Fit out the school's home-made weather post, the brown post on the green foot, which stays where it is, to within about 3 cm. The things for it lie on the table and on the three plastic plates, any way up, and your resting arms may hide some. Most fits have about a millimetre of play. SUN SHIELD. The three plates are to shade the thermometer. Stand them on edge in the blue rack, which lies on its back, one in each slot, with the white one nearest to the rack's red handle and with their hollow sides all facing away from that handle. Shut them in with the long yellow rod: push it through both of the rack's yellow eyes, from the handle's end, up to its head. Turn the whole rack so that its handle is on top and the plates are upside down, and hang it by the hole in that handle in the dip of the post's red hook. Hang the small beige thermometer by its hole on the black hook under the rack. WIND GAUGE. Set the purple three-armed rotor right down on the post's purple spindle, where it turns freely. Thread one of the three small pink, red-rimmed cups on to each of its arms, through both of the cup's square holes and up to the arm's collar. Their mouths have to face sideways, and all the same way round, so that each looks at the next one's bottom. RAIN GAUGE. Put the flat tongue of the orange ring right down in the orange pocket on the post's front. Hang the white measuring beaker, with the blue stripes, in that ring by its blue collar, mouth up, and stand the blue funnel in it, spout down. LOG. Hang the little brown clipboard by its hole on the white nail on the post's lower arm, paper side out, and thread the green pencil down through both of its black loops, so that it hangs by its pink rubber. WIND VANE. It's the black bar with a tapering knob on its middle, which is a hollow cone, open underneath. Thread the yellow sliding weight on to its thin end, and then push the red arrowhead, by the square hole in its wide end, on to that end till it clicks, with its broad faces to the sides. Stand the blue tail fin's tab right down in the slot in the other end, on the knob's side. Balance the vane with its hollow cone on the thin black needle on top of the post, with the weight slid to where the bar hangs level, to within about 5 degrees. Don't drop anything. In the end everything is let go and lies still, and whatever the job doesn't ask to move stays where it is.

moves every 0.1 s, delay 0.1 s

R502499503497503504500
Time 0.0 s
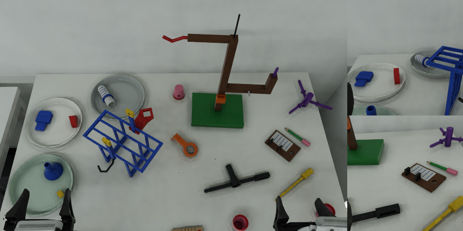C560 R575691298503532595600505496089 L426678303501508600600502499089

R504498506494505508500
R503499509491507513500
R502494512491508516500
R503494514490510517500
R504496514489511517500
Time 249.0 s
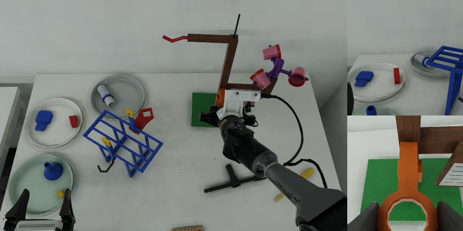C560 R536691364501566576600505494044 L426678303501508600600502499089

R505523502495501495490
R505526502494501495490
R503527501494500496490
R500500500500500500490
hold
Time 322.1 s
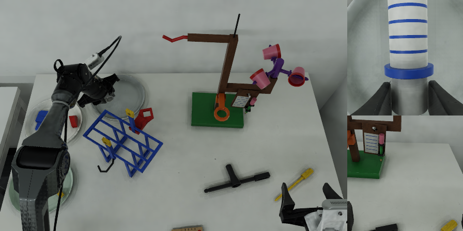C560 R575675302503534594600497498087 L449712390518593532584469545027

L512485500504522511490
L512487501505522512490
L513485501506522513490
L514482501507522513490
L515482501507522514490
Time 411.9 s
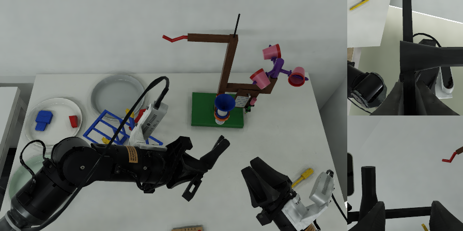C560 R535640303442468574555552566035 L513636298584553510549417526009

R493490498503494505500 L514509502491501498492
R494492498502495505500 L514508502492501498492
R494492497502496504500 L514508503492501498492
R495492497503496504500 L513507502493501498492
R497491498503497504500 L510505502495501498492
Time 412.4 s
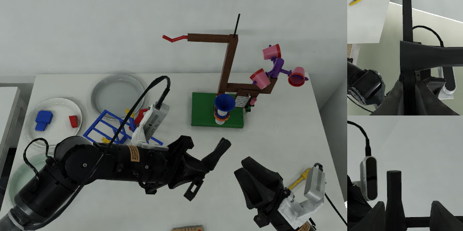C560 R531637301437462568545553572035 L515637298585553508548418530009

R499493499502498503500 L506501501498500498492
R501495500 L503499501
R502498501
R503499502
R503499502
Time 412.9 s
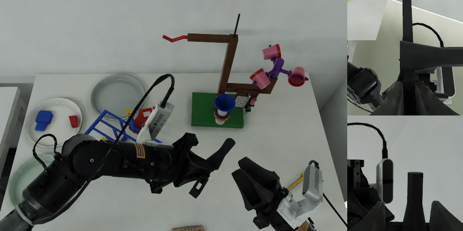C560 R529636300435460564541552575035 L516638299586551506547418532009

R503499502
R502499502
R502500502
R502500502
R502500501
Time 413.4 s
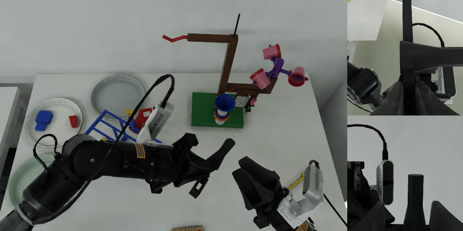C560 R529635300435459564541552575035 L516638299586551507547418532009

hold
hold
hold
hold
hold
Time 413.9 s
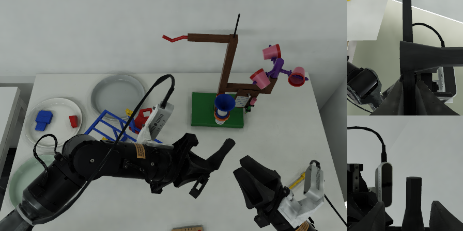C560 R530635301436459565542552574035 L517638298586551506547418532009

R499499507500502500500
R498497515500503500500
R494494517
R490491515
R489490512
R490490509
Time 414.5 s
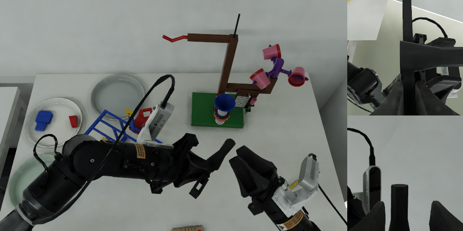C560 R528635307438460568545553572035 L517638298586551506547418532009

R491490506
R494492503
R494492501
R494492501
R493491502501498501500
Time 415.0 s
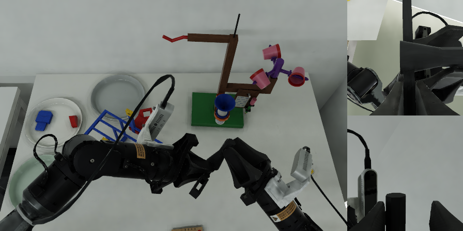C560 R525633310438461568545553572035 L517638298586551506547418532009

R493491502
R494492500
R495495497
R497496497
R498496497
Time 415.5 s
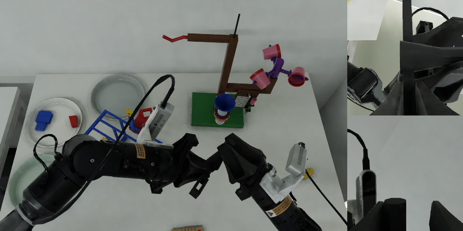C560 R523633312438461568544554571035 L517638298586551506547418532009

R499496497
R499496497
R499496497
R499496497
R500497498
R500498498
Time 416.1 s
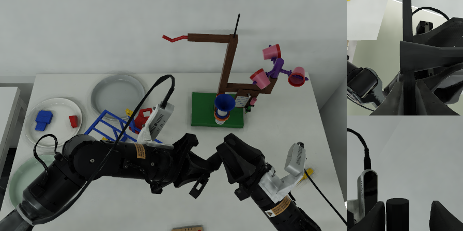C560 R523632312437461568544554572035 L517638298586551506547418532009

hold
hold
hold
hold
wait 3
R500501501500499499473
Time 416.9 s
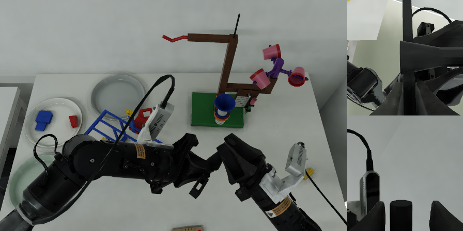C560 R523632311438460567544554572035 L517638298586551506547418532009

R501501500500499499473
R501501500500499500485
R502503502499500500492
R502503502499501500492
R502503501499501500492
